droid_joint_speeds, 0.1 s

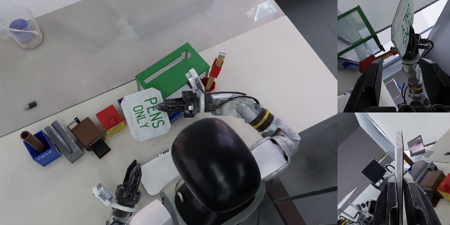R joints -11 -42 7 -29 91 33 18, 249 -17 208, 39 92 10, 70 -22 -68, 6. L joints 26 58 -34 -22 -97 -16 -57, 162 103 134, 65 -68 33, -50 -6 86, 40. Camera -51 124 968, 34 -19 -92, -49 -87 0

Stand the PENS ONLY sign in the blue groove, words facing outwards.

[-0.17, -0.13, 0.03, 0.03, -0.06, 0.12, 0.03, 1.00, 0.16, 0.11, 0.28, 0.11, 0.08, 0.21, -0.11, 0.51]
